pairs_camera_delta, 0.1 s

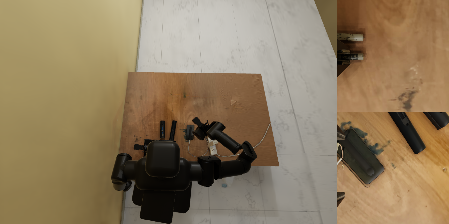R 261 159 1356, -23 6 97, 71 -67 21, 71. L -218 365 1448, -29 26 92, 10 -95 30, 9. Camera 1509, -1 -30 -95

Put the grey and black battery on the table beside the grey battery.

R: position x=+0 y=+0 z=+0 grip=+1 | L: position x=+3 y=-1 z=+0 rotation rx=+0.3 ry=+0.2 rz=+0.0 grip=-9
